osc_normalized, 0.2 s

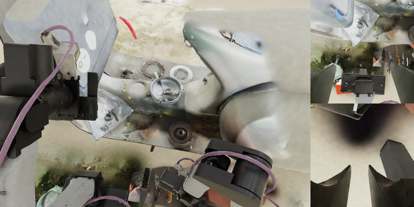R 30 -104 -105, 5 -10 -99, 34 -93 11, 28. L 144 245 350, 71 7 -70, 10 -100 0, 87. Camera -116 6 811, 54 10 -84, 18 -98 0

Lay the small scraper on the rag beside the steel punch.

[0.010, 0.128, -0.023, 0.026, 0.011, 0.097, 0.34, 0.000, 0.000, 0.000, 0.000, 0.000, 0.000, -1.00]
